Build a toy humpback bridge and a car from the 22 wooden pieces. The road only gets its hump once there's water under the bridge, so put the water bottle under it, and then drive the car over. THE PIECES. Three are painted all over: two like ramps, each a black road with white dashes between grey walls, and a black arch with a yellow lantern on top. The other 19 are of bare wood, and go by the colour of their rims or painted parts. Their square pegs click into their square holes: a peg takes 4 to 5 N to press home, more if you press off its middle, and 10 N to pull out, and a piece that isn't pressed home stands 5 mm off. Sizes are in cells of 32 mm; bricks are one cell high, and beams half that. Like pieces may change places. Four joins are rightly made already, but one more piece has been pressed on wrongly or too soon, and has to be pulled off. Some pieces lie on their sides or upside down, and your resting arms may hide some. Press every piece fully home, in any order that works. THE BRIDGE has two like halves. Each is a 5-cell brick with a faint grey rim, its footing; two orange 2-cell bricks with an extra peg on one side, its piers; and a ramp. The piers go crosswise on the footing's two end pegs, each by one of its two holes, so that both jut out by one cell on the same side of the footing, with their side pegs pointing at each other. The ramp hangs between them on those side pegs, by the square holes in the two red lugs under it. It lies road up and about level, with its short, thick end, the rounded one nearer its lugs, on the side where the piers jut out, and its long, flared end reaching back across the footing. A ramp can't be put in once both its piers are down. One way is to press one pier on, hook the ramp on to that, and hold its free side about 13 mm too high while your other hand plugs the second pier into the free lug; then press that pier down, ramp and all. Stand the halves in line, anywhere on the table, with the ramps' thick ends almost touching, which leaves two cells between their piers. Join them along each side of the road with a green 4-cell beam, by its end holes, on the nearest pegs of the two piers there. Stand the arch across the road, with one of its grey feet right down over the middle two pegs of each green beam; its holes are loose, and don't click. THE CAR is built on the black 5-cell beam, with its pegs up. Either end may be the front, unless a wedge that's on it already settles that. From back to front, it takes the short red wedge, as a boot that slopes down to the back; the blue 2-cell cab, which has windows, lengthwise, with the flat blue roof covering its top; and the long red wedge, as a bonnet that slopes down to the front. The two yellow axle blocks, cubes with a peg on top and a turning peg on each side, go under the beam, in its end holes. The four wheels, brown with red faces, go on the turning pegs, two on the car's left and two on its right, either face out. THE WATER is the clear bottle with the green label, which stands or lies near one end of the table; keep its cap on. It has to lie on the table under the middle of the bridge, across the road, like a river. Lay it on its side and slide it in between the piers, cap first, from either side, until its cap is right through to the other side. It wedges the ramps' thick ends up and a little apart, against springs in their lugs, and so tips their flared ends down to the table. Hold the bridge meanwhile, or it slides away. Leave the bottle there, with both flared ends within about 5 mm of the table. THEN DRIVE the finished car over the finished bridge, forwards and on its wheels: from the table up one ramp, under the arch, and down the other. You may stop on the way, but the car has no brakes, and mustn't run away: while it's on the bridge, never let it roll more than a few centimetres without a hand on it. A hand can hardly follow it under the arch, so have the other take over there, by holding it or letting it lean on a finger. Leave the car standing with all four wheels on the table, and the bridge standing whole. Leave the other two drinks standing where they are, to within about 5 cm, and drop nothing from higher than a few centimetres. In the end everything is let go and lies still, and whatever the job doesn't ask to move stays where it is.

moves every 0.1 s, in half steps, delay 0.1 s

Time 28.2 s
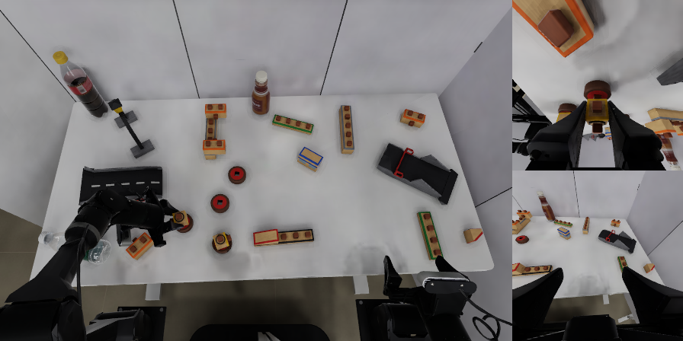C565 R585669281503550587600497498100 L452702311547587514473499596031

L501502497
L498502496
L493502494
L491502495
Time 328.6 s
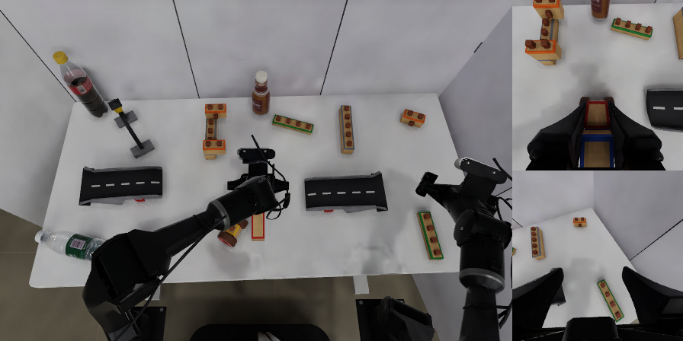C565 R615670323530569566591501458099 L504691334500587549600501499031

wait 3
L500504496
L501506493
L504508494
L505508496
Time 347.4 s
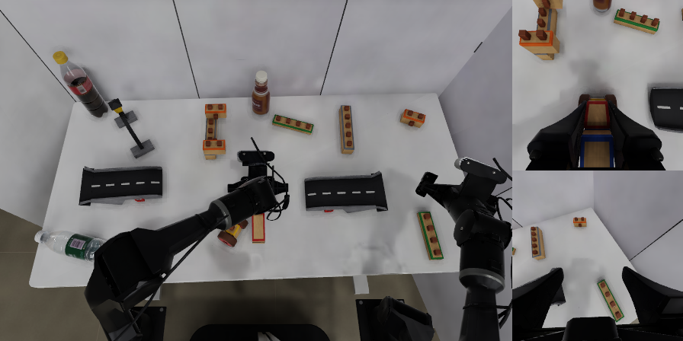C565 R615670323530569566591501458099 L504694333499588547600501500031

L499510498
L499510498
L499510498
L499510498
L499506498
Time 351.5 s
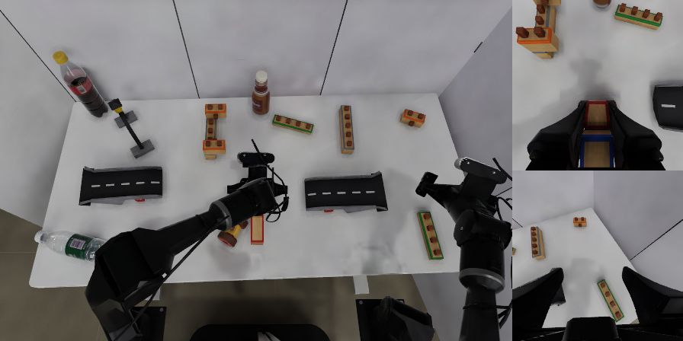C565 R615670323530569566591501458099 L503695333498589546600503499031

L505476502
L506474504
L506476504
L505476502
L505476502
L506476504
L506476504
L505476502
L505476502
L505470502
L506464504
L506466504
L506468504504500494490
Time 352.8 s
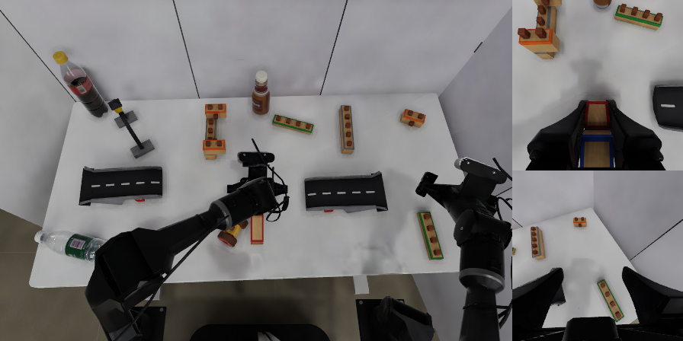C565 R615670323530569566591501458099 L503695333498589546600503499031

L505472502504500494490
L505472502504500494490
L505472502504500494490
L505472502504500494490
L505472502504500494490
L505474502
L505480502
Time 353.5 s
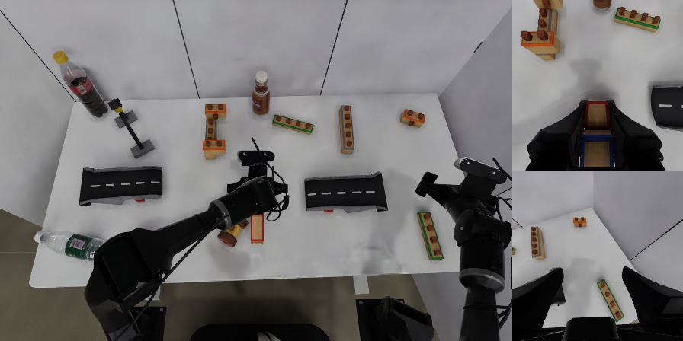C565 R615670323530569566591501458099 L503693333498589546600502499031

L504488500
L502496499
hold
hold
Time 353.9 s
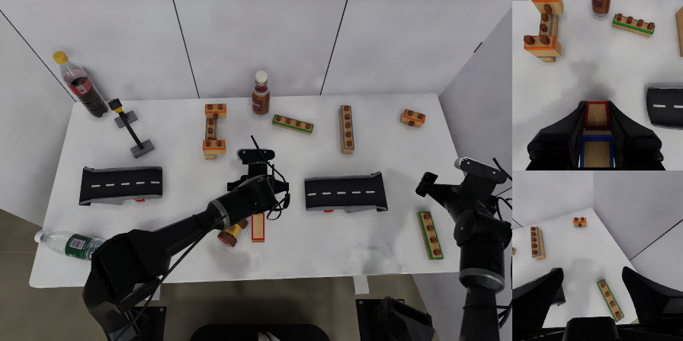C565 R615670323530569566591501458099 L504691333500588547600501499031

L504478498498502501490
L505458496498504501490
L519456488497520499490
L532466478495532498490
L543474472495542498490
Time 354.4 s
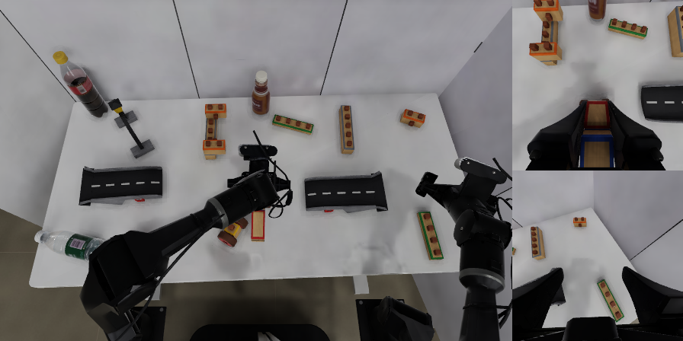C565 R615670323530569566591501458099 L505686332502589546600501494031

L550476469497546497490
L552474468498548496490
L554470469500548494490
L554466469503548492490
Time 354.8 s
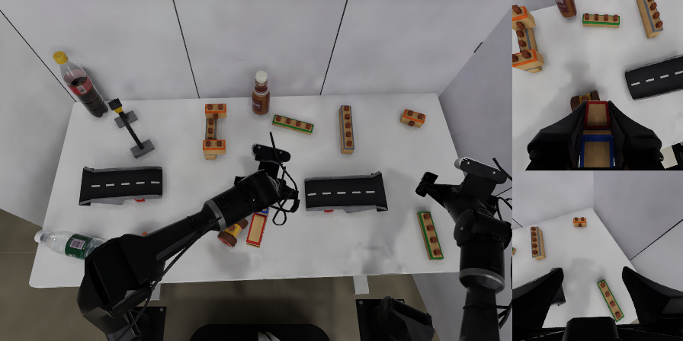C565 R615670323530569566591501458099 L512682327513590541595500470031

L554464469505548491490
L554462469506548489490
L554460469506548489490
L554462469508548488490
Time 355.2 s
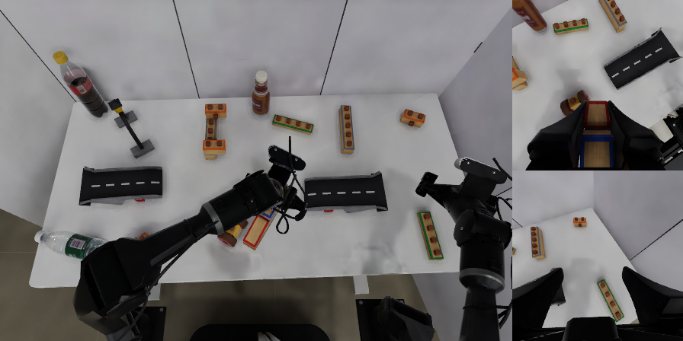C565 R615670323530569566591501458099 L519677321525590536584498446031

L554464467509548490490
L554486469508548493490
L556506468507548495490
L558530468504548498490
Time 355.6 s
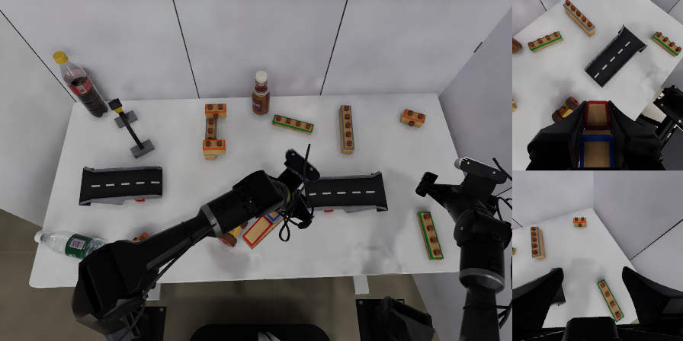C565 R615670323530569566591501458099 L526673316537588530566498425031

L560550467503548501490
L560562467501548502490
L559564465501546502490
L557566464502546499490
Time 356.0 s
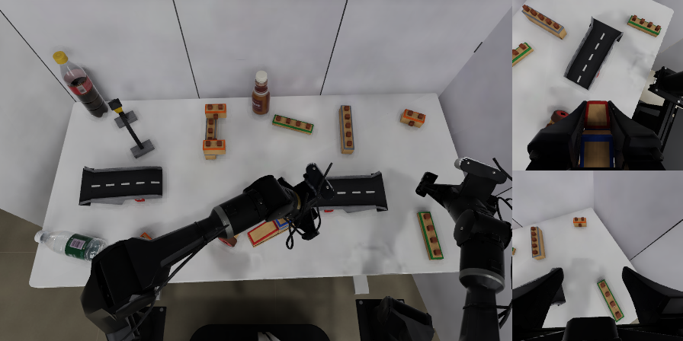C565 R615670323530569566591501458099 L534680310542589519544499410031

L554568463502546499490
L550568464504546498490
L545566467504542498490
L533552474501530497490
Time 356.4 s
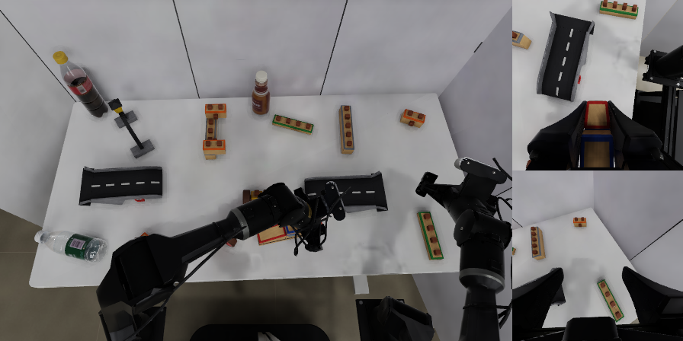C565 R615670323530569566591501458099 L542690304545589508518500402031

L526546479501522497490
L523542482501518497490
L522540485501516497490
L517534489499512498490
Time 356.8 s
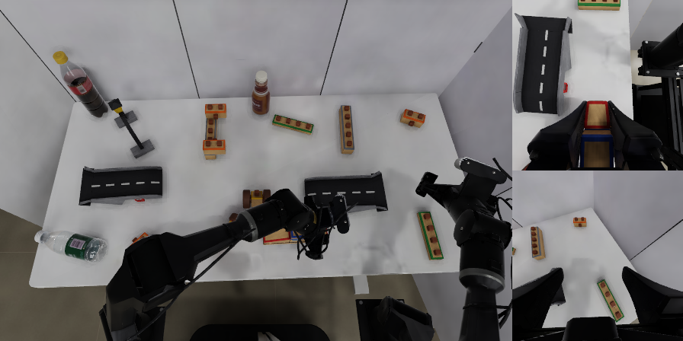C565 R615670323530569566591501458099 L546696301547588502504501400031

L510532494499506498490
L506530498
L504530500
L504532500
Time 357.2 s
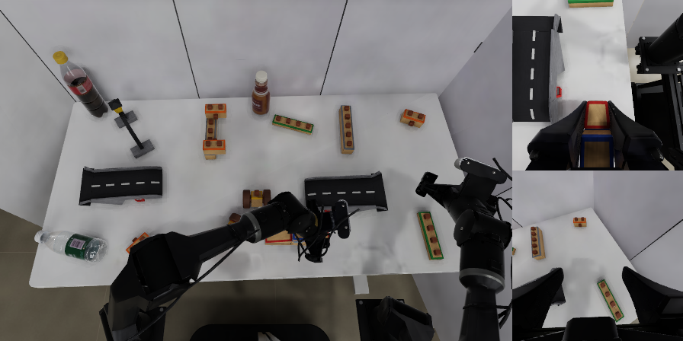C565 R615670323530569566591501458099 L547699299547588500499501400031

L504532500
L503532503
L503526501
L503520501
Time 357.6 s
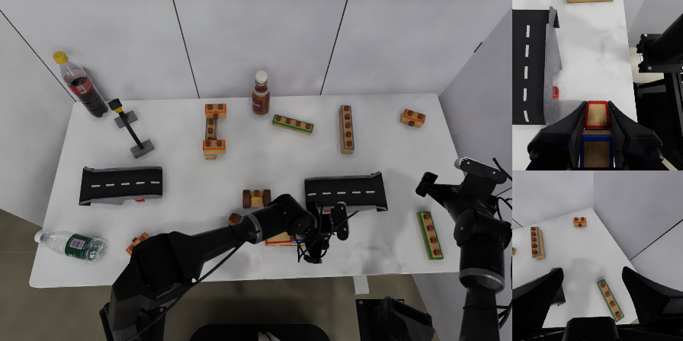C565 R615670323530569566591501458099 L547702299547588500499501400031

L503516503
L502514504
L501514502
L503512503
L503514501
L501514502
L502514504
L503512503
L503512501
L501512502
L503512503
L504522505
L502530506
L503532507
L502528506
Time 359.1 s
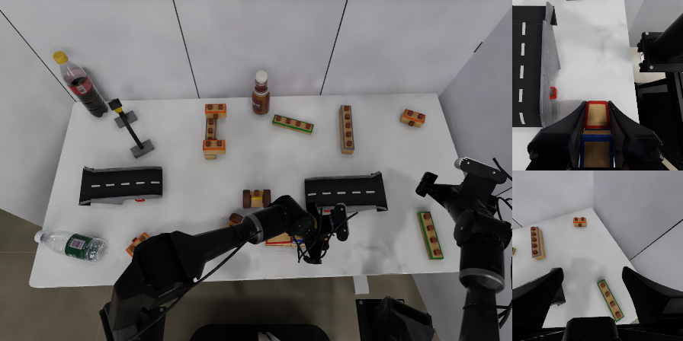C565 R615670323530569566591501458099 L547703299547588500498501400031

L500522506
L500510504
L500504504
L499502503
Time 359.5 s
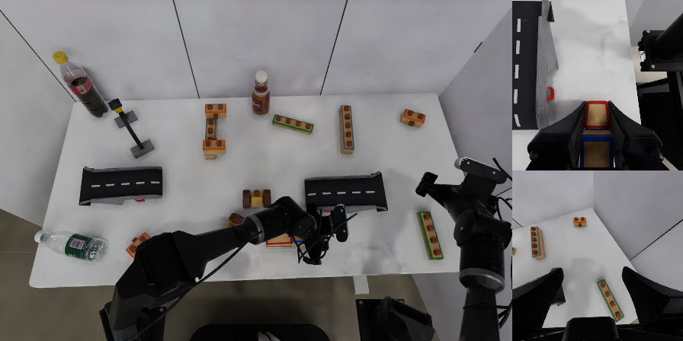C565 R615670323530569566591501458099 L547705299547588500498501400031

L499498503
L498496501
L498492501
L498494501
L498496501
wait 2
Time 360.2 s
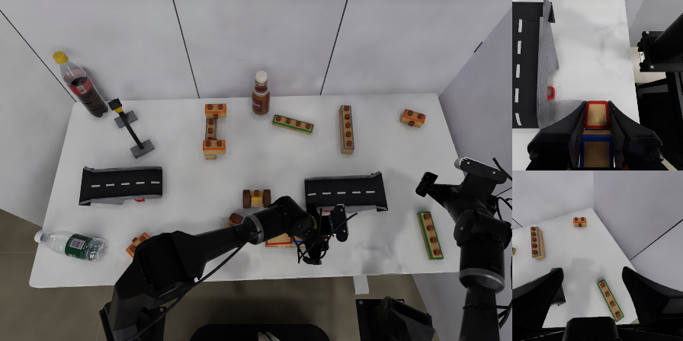C565 R615670323530569566591501458099 L547704299547588500499500400031

hold
hold
hold
hold
hold
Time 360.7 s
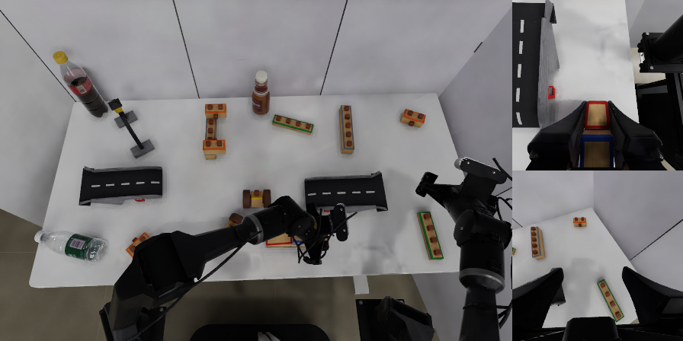C565 R615670323530569566591501458099 L547704299548588500499500400031

L499506503
L501512502
L501516502
L500520504
L502524504
L502524504
L502520504
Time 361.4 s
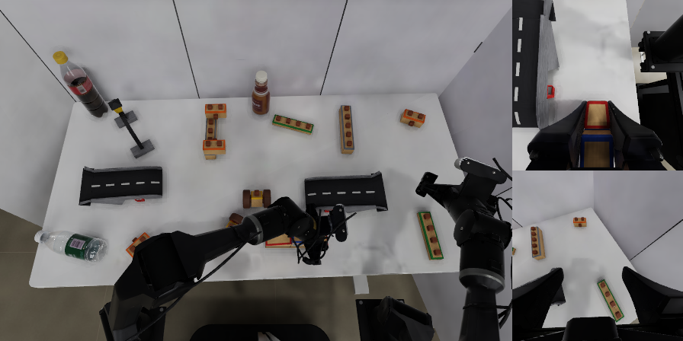C565 R615670323530569566591501458099 L547705299548588500499501400031

L502518504
L502514504499500498517
L502514504499500498517
L501514502500498500512
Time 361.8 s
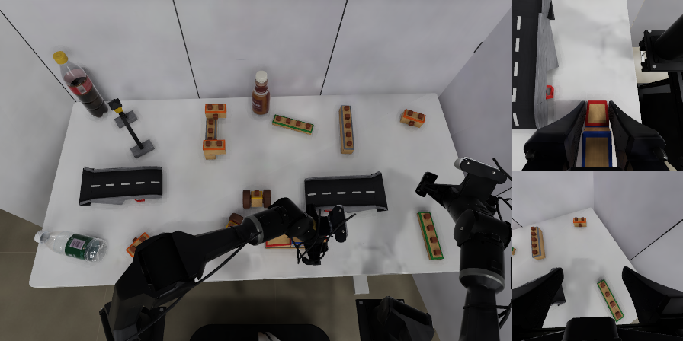C565 R615670323530569566591501458099 L547705299548588500499501400041

L499514503
L499514503
L499514503
L498514501
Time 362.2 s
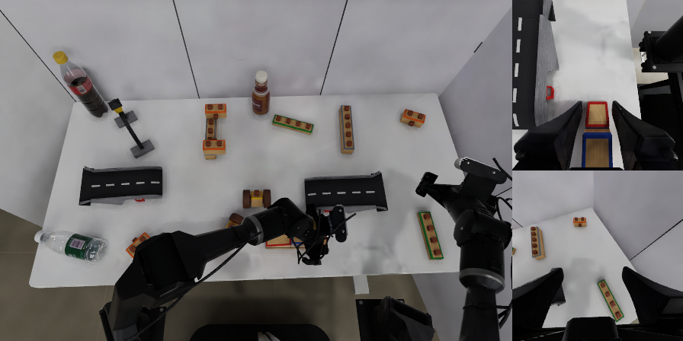C565 R615670323530569566591501458099 L548705299549587501499501400047

L499514503
L499514503
L499514503
L498514501
L499514503
L498514501
L498514501
L498514501
L498514501
L498514501
L498512501
L498510501
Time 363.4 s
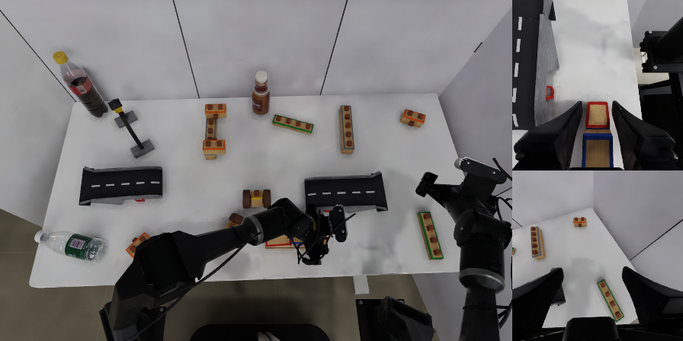C565 R615670323530569566591501458099 L548706299549587501500501400047

L498506501
hold
hold
hold
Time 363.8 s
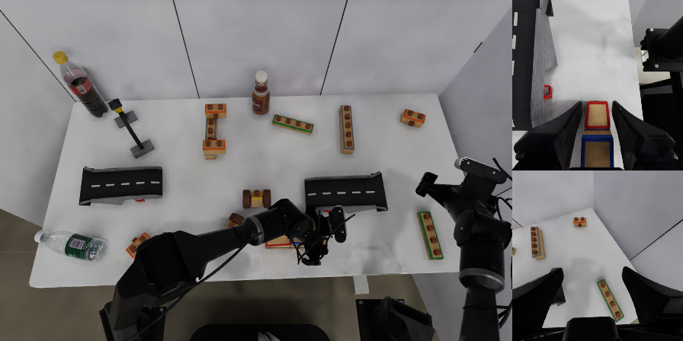C565 R615670323530569566591501458099 L547707299548588501500501400047

hold
R479502517496494506500 L490474502
R459506536494490511500 L479448502
R440508548491486515500 L478422500
R432506551489486515500 L480404499497500499500
R432506549488486513500 L487400499
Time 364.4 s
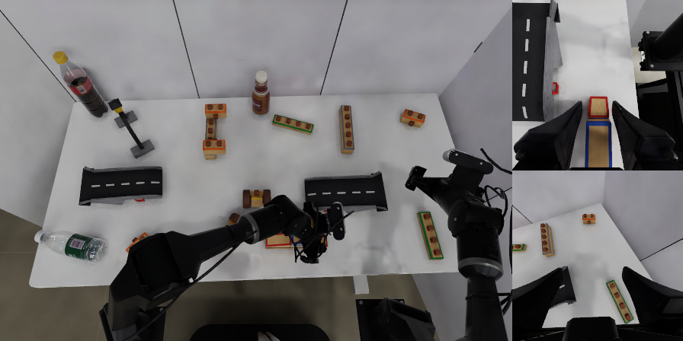C565 R607672328521573565593505464099 L545701300548588501500501400047

R430508546486488514500 L483406507499496498500
R427510543486488512500 L477414514500494500500
R424510542486488512500 L473418519500492500500
R449506529490492508500 L480438515500494500500
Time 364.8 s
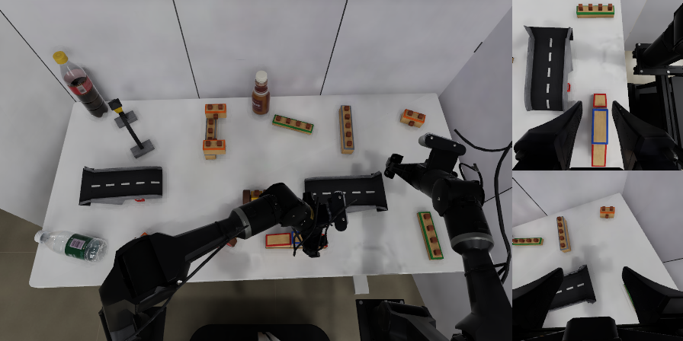C565 R595674336510579560595510471099 L543688301548588501502501400047

R447506524491492506500 L467452526501488497500
R436508524490492506500 L456462540501482497500
R423510527488490507500 L445464550501476497500
R446508520489492505500 L456472542501482497500
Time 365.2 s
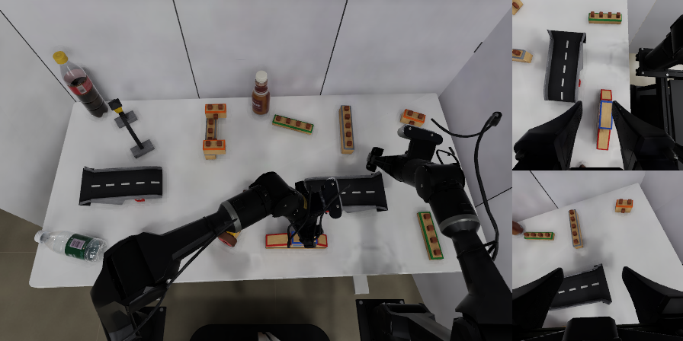C565 R584676340503583556596513476099 L538681306548587505509501400047

R444508516489492505500 L453476539501480497500
R435510516489492505500 L446478542503478497500
R421514517487492505500 L437474552502474495500
R444510512490494502500 L454476540502480495500
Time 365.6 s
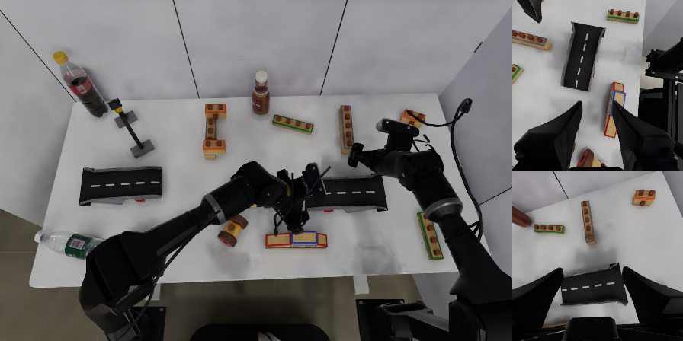C565 R573678343497586550597515481099 L530679314548587511521501402047

R443510508492494501500 L451476539504478494500
R435510505489494500500 L443476540505476496500
R420514505487492501500 L433474547504472494500
R443510504491494499500 L450476536505480496500
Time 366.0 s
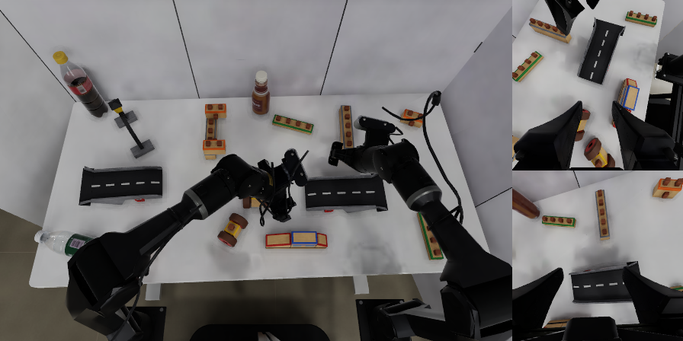C565 R562681344494589545598515484099 L521677321547586519534502406047

R444512499491494499500 L447476535504478494500
R436512496491494499500 L438478534504476494500
R422516495488494498500 L427476538504472494500
R442512496491496499500 L446478531505480496500
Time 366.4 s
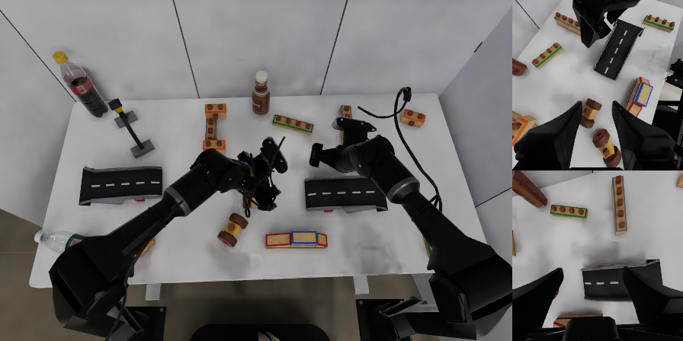C565 R551683344492591539598515487099 L511675327545585526546502411047

R445512492492496497500 L444478527505478496500
R437512489492494497500 L435478526507476495500
R422516484490494496500 L421478530506472493500
R445512488492496497500 L441480524505478496500
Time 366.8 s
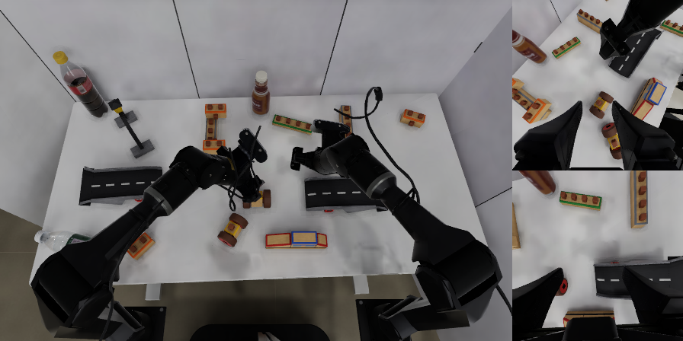C565 R539686342491593534599513490099 L500673332543584533557503418047

R446514483494496496500 L441480520505478496500
R440514479493496494500 L433480516507476495500
R427518476491494495500 L420480520507472495500
R447512481494496496500 L440482516507478495500
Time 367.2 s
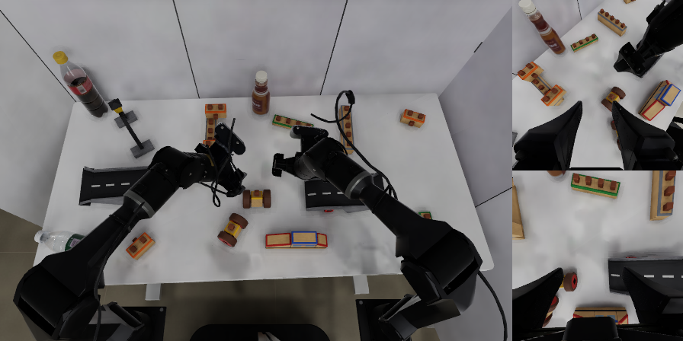C565 R529689339491595530599511493099 L489672335539583540568504427047

R450514477493496494500 L439482514507478495500
R444516473495496493500 L431482511507474495500
R432518465494494491500 L418482510507470495500
R453512476496496495500 L440484507507478495500
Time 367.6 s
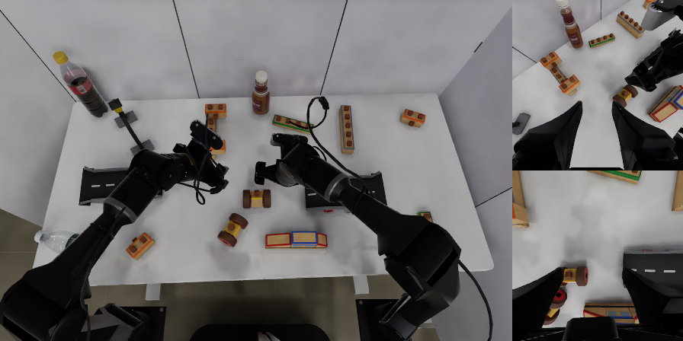C565 R519692335493596526600509496099 L478670337534581547578504437047

R462510476496498495500 L439484505507478495500
R462510475496498495500 L432484502509474494500
R453514469495498493500 L418484501509470494500
R457514470497498493500 L412484497509468494500
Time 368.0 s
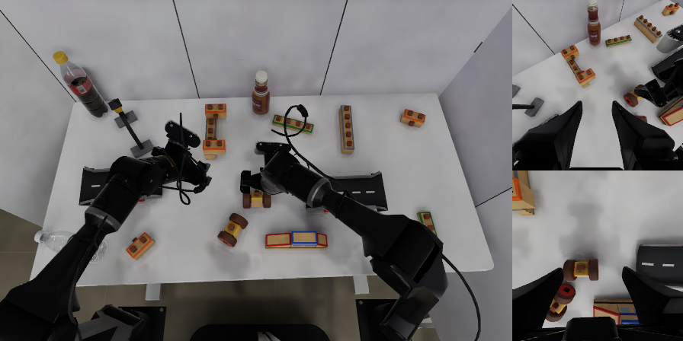C565 R510695330494597524600507499099 L466669338528580553586504449047

R466510475498498494500 L411486493509468496500
R475508480500498494500 L416486491509468496500
R485502489 L417488486511468495500
R494500496 L415488483511466495500
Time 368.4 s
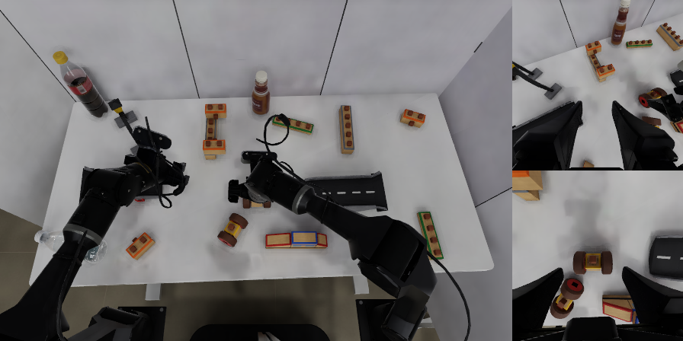C565 R504697326495597522600504501099 L452669337519577561594504465047

L420490483511468495500
R503496501 L422490478511468495500
R503496503 L423492475512468497500
R503496501 L429492475510470498500
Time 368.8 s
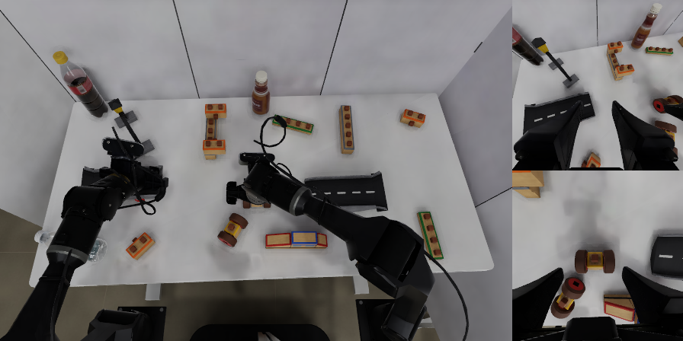C565 R504697325496597522600504501099 L438669333509574567599503484047

R503496501 L439494477510474498500
R503496501 L450492479510478498500
R503496501 L460492482507482497500
R503496501 L468492485507486497500
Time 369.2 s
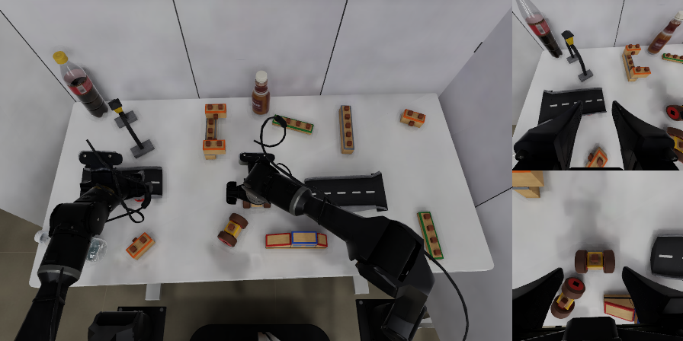C565 R504697325496597522600504501099 L429669329499572570600502498047

R501496502 L477492490506490500500
L481494490506492500500
L485492491506492500500
L484492492506492498500
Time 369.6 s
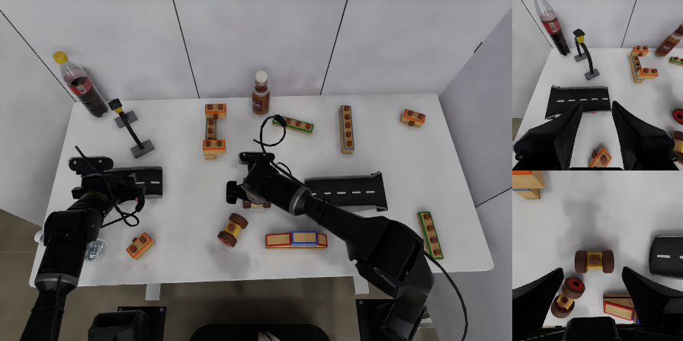C565 R504697325497597523600503501099 L424669327495570571600502504047

L484492492506492498500
L484492492506492500500
L491492493504494500500
L494492496
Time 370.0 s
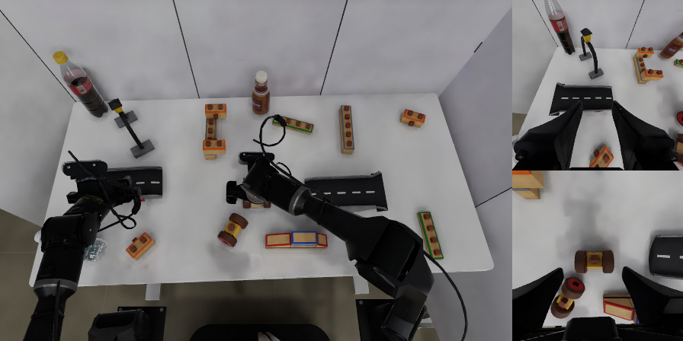C565 R504697326497597523600503501099 L422669325493570571600502509047

L497490499
L500492500
L500492500
L500492500
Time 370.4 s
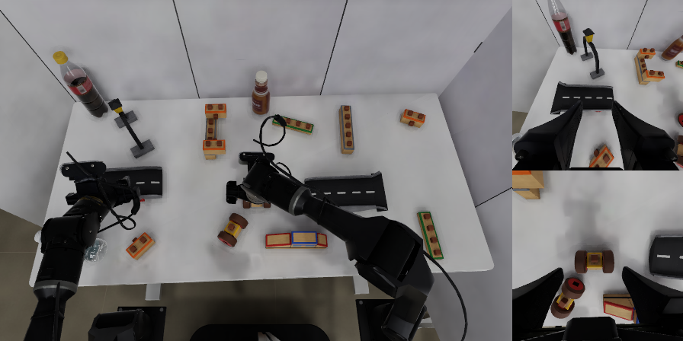C565 R504697326497597523600503501099 L421669325491569571599502510047

L500492500
L500492500
L500492500
L500492500
L500492500
L500492500
L500494500
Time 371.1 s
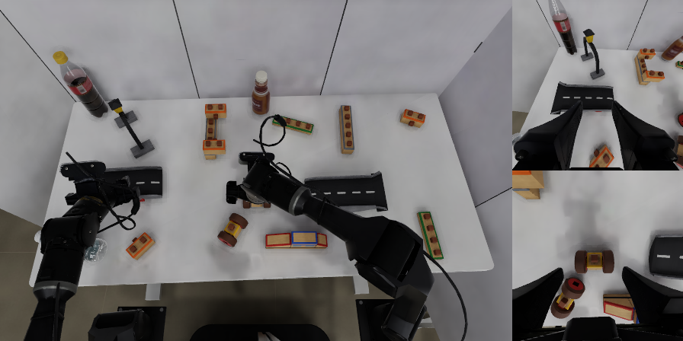C565 R504697326497597523600503501099 L421669325491569572599502510047

L500496500
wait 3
R502512504
R501524508497500499500
R502534510494500496500
R501540513494500496500
